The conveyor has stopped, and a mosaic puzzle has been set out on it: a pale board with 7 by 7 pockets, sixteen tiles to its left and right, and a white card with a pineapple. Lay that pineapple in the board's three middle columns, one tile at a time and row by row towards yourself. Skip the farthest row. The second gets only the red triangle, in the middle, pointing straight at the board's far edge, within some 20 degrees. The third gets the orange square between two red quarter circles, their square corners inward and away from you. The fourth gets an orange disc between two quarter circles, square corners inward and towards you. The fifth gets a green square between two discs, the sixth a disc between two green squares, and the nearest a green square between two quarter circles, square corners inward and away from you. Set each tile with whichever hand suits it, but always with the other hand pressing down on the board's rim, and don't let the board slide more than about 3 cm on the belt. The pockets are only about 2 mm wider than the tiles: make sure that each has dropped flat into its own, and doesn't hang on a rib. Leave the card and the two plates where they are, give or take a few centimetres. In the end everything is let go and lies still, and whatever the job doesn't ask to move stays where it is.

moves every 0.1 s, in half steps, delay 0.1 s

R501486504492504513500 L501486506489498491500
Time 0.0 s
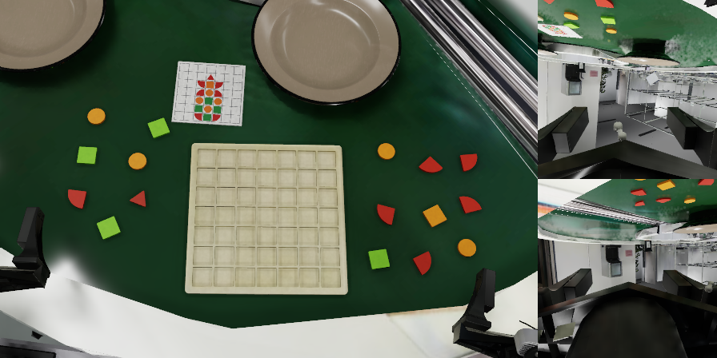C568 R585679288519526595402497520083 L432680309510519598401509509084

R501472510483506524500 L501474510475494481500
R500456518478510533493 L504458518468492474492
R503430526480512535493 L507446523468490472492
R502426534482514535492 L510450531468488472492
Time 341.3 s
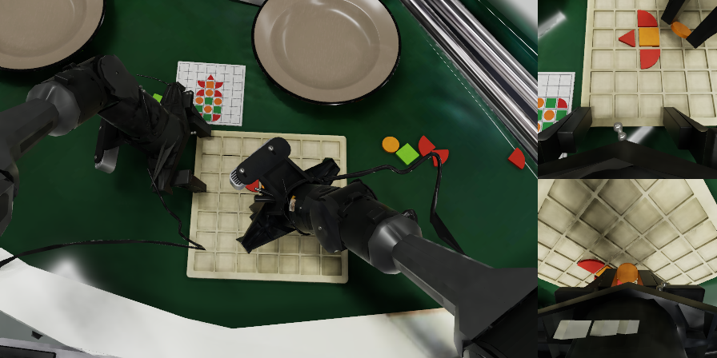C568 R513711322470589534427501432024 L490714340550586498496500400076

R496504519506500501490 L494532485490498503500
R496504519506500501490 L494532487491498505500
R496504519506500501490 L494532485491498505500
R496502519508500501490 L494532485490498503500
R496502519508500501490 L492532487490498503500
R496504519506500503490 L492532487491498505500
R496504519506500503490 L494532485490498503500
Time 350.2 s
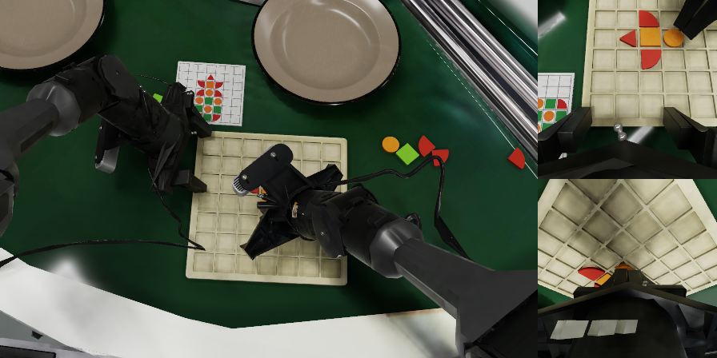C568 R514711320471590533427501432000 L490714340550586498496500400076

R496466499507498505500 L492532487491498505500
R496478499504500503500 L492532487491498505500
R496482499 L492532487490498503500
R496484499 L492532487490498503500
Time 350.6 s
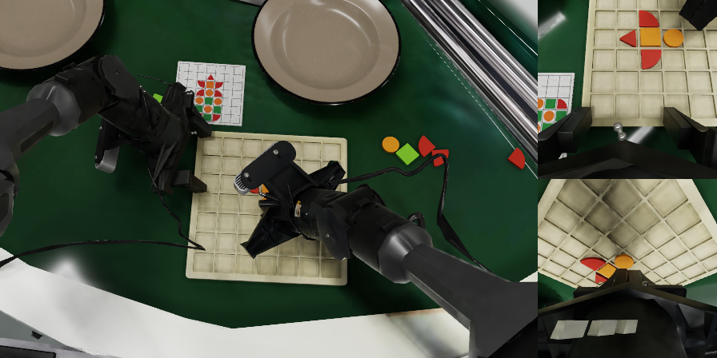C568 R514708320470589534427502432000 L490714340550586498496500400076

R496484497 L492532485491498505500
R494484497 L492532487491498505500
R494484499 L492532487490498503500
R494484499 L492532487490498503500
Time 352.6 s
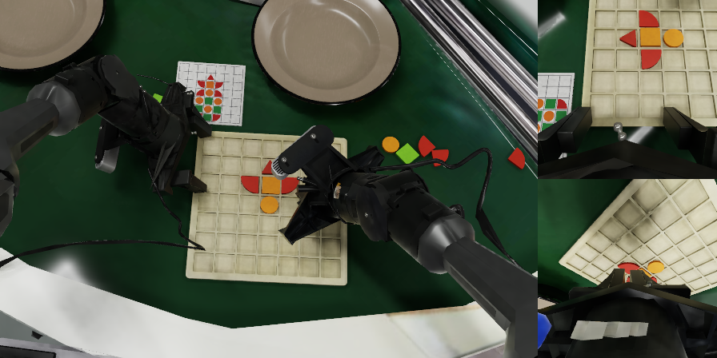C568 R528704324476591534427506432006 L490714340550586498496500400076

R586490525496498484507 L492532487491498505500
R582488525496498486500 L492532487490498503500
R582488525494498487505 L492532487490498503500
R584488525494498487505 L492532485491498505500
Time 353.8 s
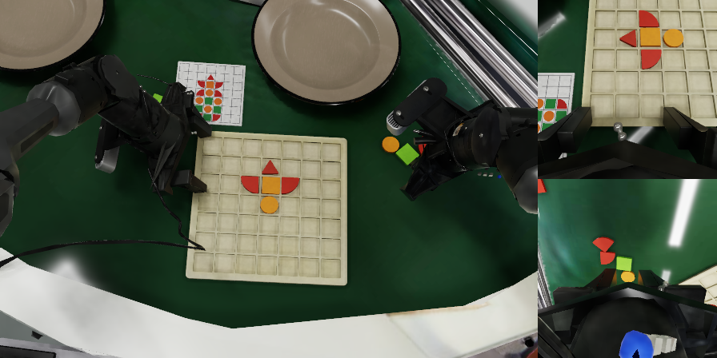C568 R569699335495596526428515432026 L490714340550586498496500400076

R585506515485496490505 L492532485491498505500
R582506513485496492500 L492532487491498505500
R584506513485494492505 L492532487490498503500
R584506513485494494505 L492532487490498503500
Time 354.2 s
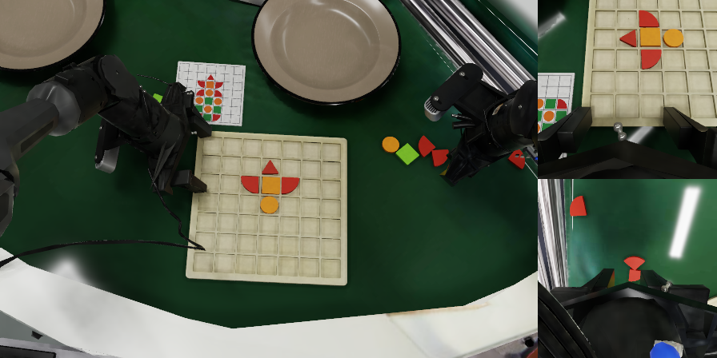C568 R583699339500598521430515430031 L490714340550586498496500400076

R580504510485494494500 L492532485491498505500
R557504503487496496500 L492532485491498505500
R544504500488496498505 L492532487490498503500
R540504499490496499505 L492532487490498503500
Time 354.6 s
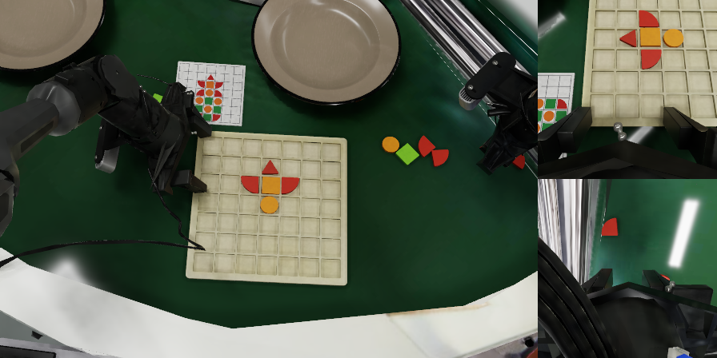C568 R594699343503598517431514429035 L490714340550586498496500400076

R540504499490496499500 L492532485491498505500
R536502497492496499500 L492532487491498505500
R528502496492496499500 L492532487490498503500
R524500495492496499500 L492532487490498503500
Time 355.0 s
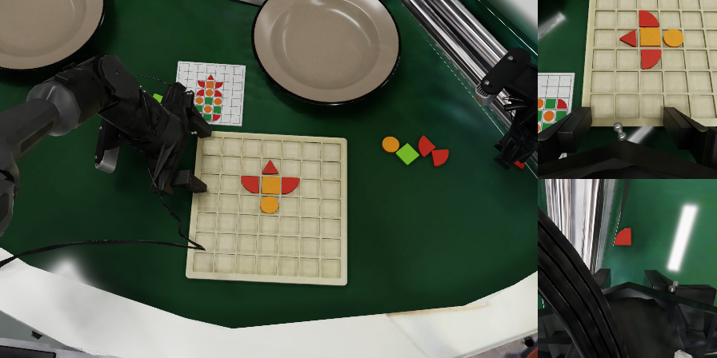C568 R600699344503599515433514427039 L490714340550586498496500400076

R521500493492496499500 L492532487491498505500
R519500493492498499500 L492532485491498505500
R519500491492498499500 L492532487490498503500
R519500491492498501500 L492532487491498505500
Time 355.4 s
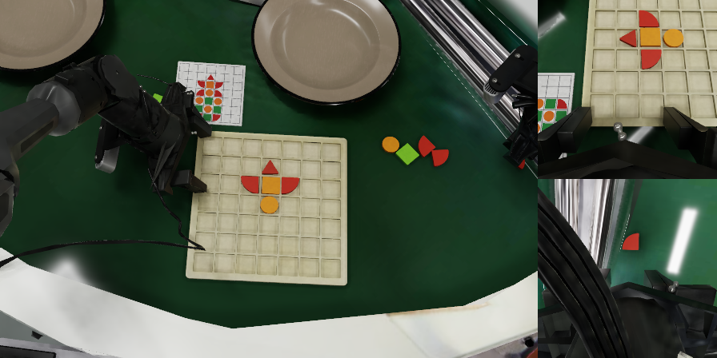C568 R603699345504599514433513427039 L490714340550586498496500400076

R513500490492498501500 L492532485491498505500
R509500489494498501500 L492532487490498503500
R503498490494498501500 L492532487490498503500
R503498490494498501500 L492532485491498505500
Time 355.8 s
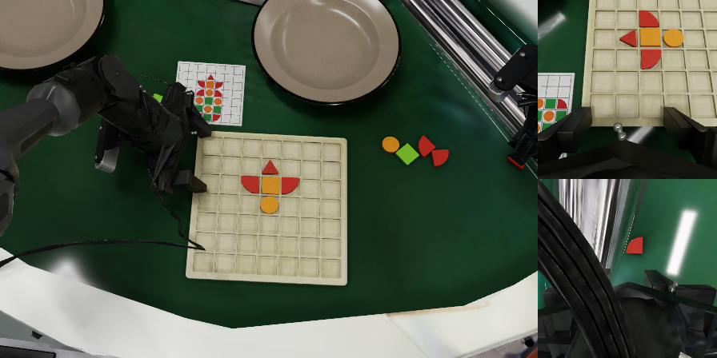C568 R605700346505599514434513426039 L490714340550586498496500400076

R502498488494498501500 L492532487491498505500
R502500488494498503500 L494532487490498503500
R502500488494498503500 L492532485490498503500
R502498488494500501500 L492532485491498505500
R502500488494500501500 L492532487491498505500
R502500488494500503500 L492532487491498505500
R500500488494500503500 L492532487490498503500
R500500488494500503500 L492532487490498503500
R500500488494500501500 L492532487491498505500
R500500488494500501500 L492532487491498505500
R500500488494500503500 L492532487490498503500
R500500488494500503500 L492532487490498503500
R500500488494500503500 L492532485491498505500
R500500488494500501500 L492532485491498505500
R500500488494500501500 L492532487490498503500
R500500488494500503500 L492532487491498505500
R500500488494500503500 L492532487491498505500
R500500488494500503500 L492532487490498503500
R500500488494500503500 L492532487490498503500
R500498488494500501500 L492532485491498505500
R500500488494500501500 L492532487491498505500
R500500488494500503500 L492532487490498503500
R500500488494500503500 L492532487490498503500
R500500488494500503500 L492532485491498505500
R500500488494500503500 L492532485491498505500
R500498488494500501500 L492532487490498503500
R500518488490500503500 L492532487491498505500
R500538488486500504500 L492532485491498505500
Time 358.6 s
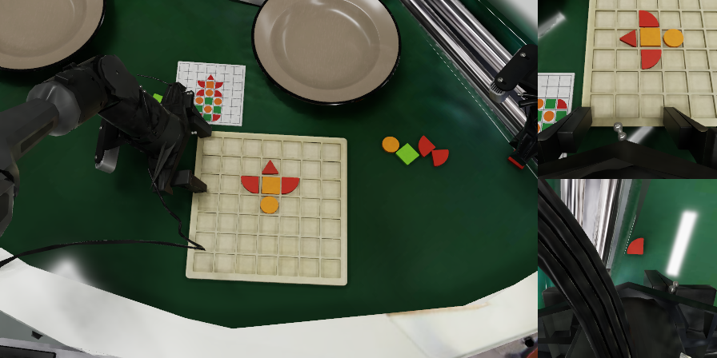C568 R605700346505599513434513426039 L490714340550586498496500400076

R500534488488500504500 L492532485490498503500
R501534490488500504500 L492532487491498505500
R501532492490500503500 L492532487491498505500
R501532492490500503500 L492532487490498503500
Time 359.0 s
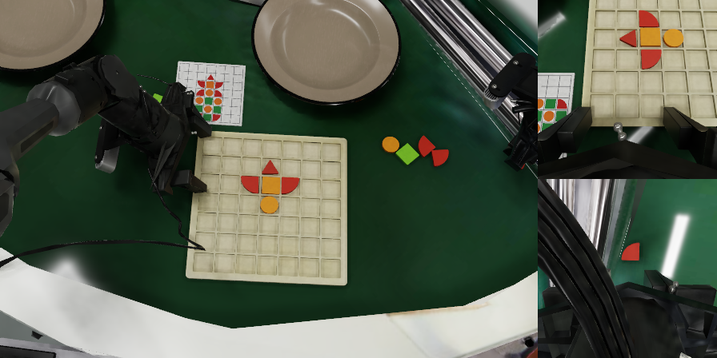C568 R605706345503600508434508425039 L490714340550586498496500400076

R501520492492500503500 L492532487490498503500
R501516492494500503500 L492532487491498505500
R501514494494502503500 L492532485491498505500
R501516492492500503500 L492532487490498503500
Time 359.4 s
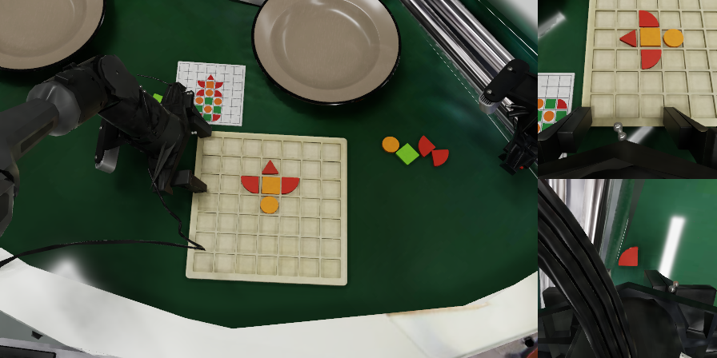C568 R605710345503600506434506425039 L490714340550586498496500400076

R501518490492500503500 L492532487490498503500
R501514492492502503500 L492532487491498505500
R503514492492502503500 L492532485491498505500
R503508492494500503500 L492532487490498503500
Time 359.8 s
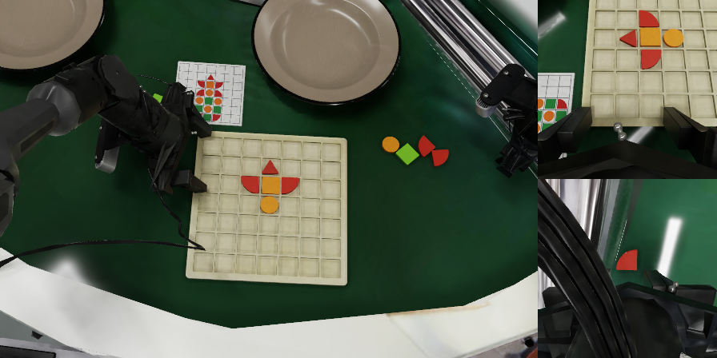C568 R605713344502600504434504425039 L490714340550586498496500400076

R501502492 L492532487490498503500
R501498492 L492532485491498505500
R501498492 L492532487491498505500
R501498492 L494532487490498503500
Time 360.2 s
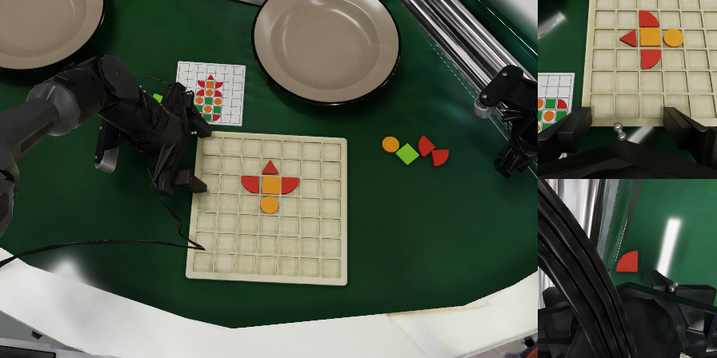C568 R605714345502600503434504425039 L490714340550586498496500400076

R501498490 L492532487490498503500
R501496490 L492532485491498505500
R501496492 L492532485491498505500
R501496490 L492532487490498503500
R501496490 L492532487490498503500
R501498490 L492532485491498505500
R501496490 L492532487491498505500
R501496490 L492532487491498505500
R501496490 L492532487490498503500
R502496486 L492532485490498503500
R502496482494502503500 L492532485491498505500
R502504482492502503500 L492532487491498505500
R500512482490502503500 L492532487490498503500
R499518480488502504500 L492532487490498503500
R499520478488502504500 L492532485491498505500
R499516480490500503500 L492532487491498505500
R497514480490500503500 L492532487491498505500
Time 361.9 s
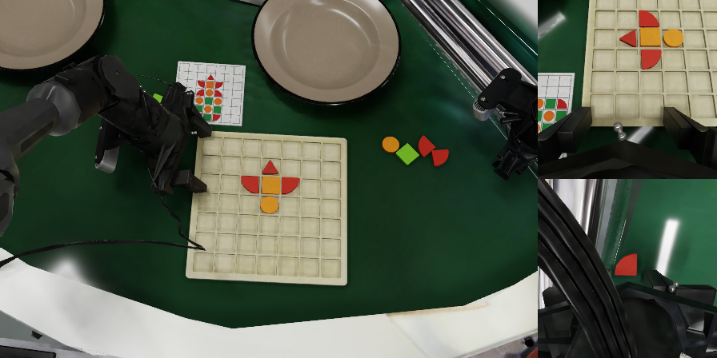C568 R605716344501600502434502425039 L490714340550586498496500400076

R497518478488502504500 L492532485491498505500
R497520476488502504473 L492532487490498503500
R496520472488502504473 L492532487490498503500
R497522474488500504486 L492532485491498505500
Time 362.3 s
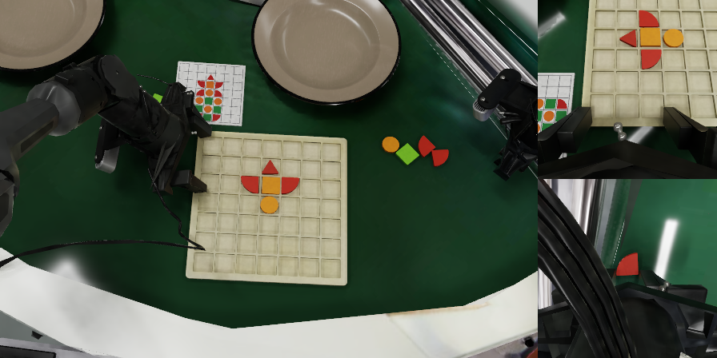C568 R605716344501600501434502425025 L490714340550586498496500400076

R497522474488500504489 L492532485491498505500
R497524474488500504489 L492532487490498503500
R497524474488500504489 L492532487491498505500
R496524472488500504490 L492532485491498505500
R496524472488500504490 L492532487490498503500
R497524474488502504490 L492532487490498503500
R497524474486500504490 L492532485491498505500
R496524472486500504490 L492532485491498505500
R496524472488500504490 L492532487491498505500
R497524474488500504490 L492532487491498505500
R496524472486502504490 L492532487490498503500
R496524472486500504490 L492532487490498503500
R496524472488500504490 L492532485491498505500
R497524474488500504490 L492532485491498505500
R497524474486500504490 L492532487491498505500
R496524472486502504490 L492532487490498503500
R498496486496500501490 L492532487490498503500
R500470500506500497490 L492532485491498505500
R500462498508500497490 L492532485491498505500
R499454496508500497490 L492532487491498505500
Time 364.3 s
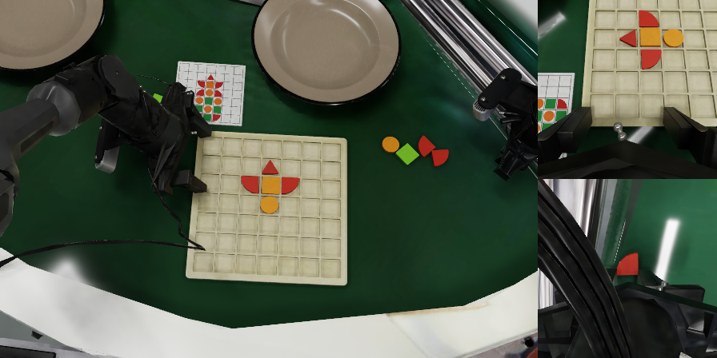C568 R605715345502600503434504425024 L490714340550586498496500400076

R467462494502508502490 L492532487491498505500
R437474494497518504490 L492532487490498503500
R417482495493522507490 L492532487490498503500
R408486492491524507490 L492532485491498505500
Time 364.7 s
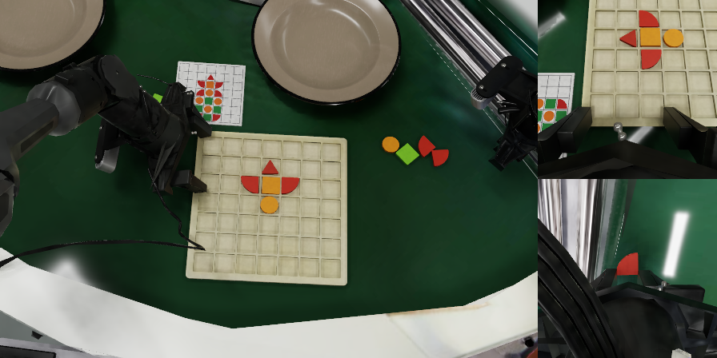C568 R601710347503600508429508430024 L490714340550586498496500400076

R408484492491526507490 L492532487491498505500
R414482491491528507490 L492532487491498505500
R414482493491528507490 L492532487490498503500
R413482497493528507490 L492532487490498503500
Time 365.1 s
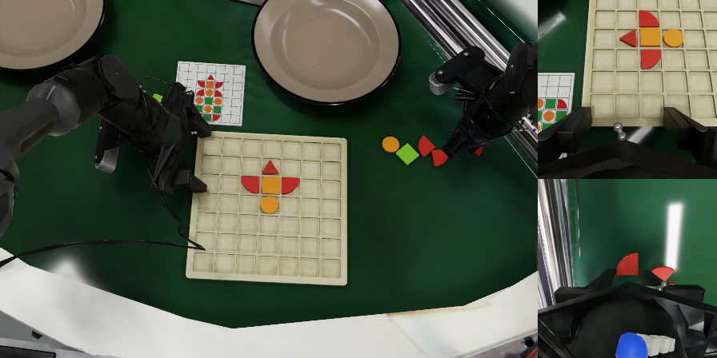C568 R586710348502600505420504440024 L490714340550586498496500400076

R415484497493528505490 L492532485491498505500
R415490497491528505490 L492532487491498505500
R415496495491528505490 L492532487490498503500
R420498492491526505490 L492532487490498503500
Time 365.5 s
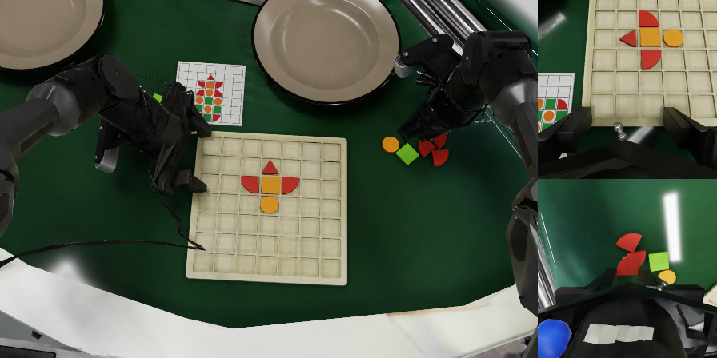C568 R572708350500600505412503453024 L490714340550586498496500400076

R444496491490520503490 L492532485491498505500
R454496490492516503490 L492532487491498505500
R460496491492514503490 L492532487490498503500
R460496491492514503490 L492532487490498503500
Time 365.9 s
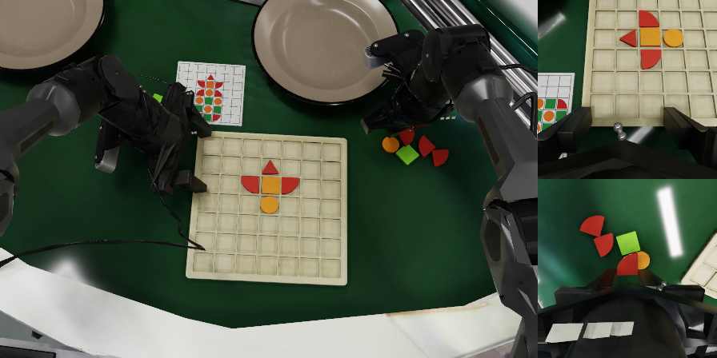C568 R562708351500600504407501462024 L490714340550586498496500400076

R464496491492512501490 L492532485491498505500
R470494490492510501490 L492532487491498505500
R476494489492508501490 L492532487490498503500
R480492488494508501490 L492532487490498503500
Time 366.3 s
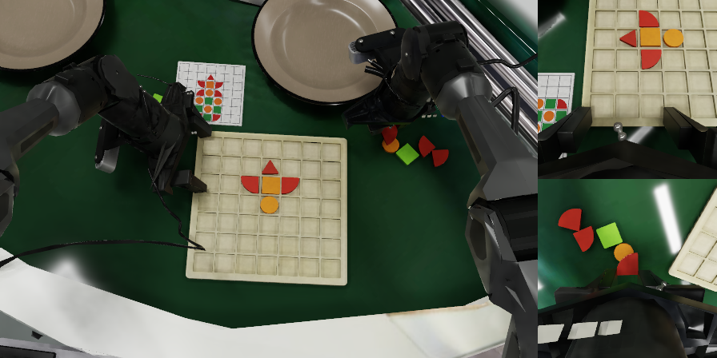C568 R556709352499600503405500468024 L490714340550586498496500400076

R482492488494508501490 L492532487491498505500
R482492488494506501490 L492532485491498505500
R482492488494506501490 L492532485490498503500
R490494487494504501490 L492532487491498505500
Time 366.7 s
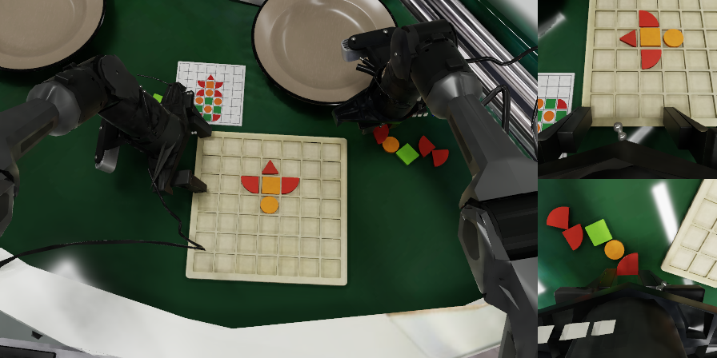C568 R553709352499600503404500472024 L490714340550586498496500400076

R494492489494502501490 L492532487491498505500
R498492488494500501490 L494532485490498503500
R498492488494500501490 L492532487490498503500
R498492488494500501490 L492532487491498505500
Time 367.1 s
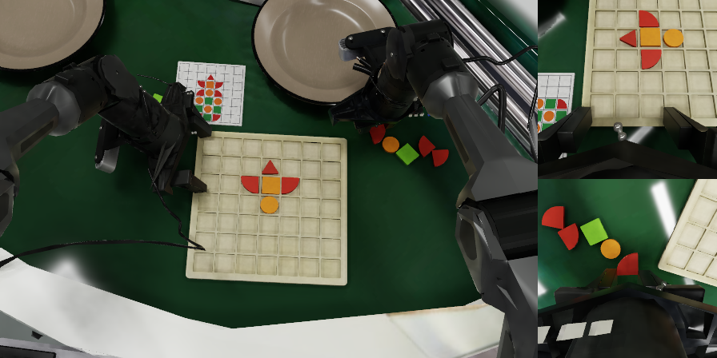C568 R552709352499600503404500473024 L490714340550586498496500400076

R500492488494500501490 L492532485491498505500
R500492488494500501490 L492532487490498503500
R500492488494500501490 L492532487490498503500
R500490488494500501490 L492532485491498505500
R500490488494500499490 L492532487491498505500
R501492490 L492532487491498505500
R501494492 L492532487490498503500
R501494492 L492532487490498503500
